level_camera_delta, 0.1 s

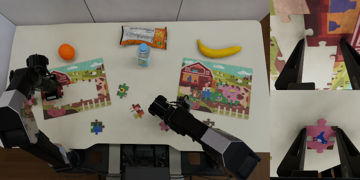R 104 837 24, 0 100 0, 73 0 -69, 44. L -388 833 162, 0 100 0, -20 0 98, 54. Camera 849, -5 98 19, 100 5 0

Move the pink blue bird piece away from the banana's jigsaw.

R500500500500500500494 L500500500500500500505
